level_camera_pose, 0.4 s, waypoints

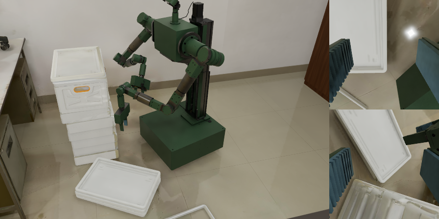R -191 1104 1753, -15 76 -63, -64 -56 -52, 58. L -280 1222 1578, 1 100 0, 30 0 96, 55. Base. Head -9 49. Camera 1666, 0 56 83, 100 0 0
R452776688485576437436444448058 L430805645501600500530500596055 B500500500 E500500

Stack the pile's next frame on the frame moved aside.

R452800688485576437436444448058 L430830645501600500530500595055 E500499
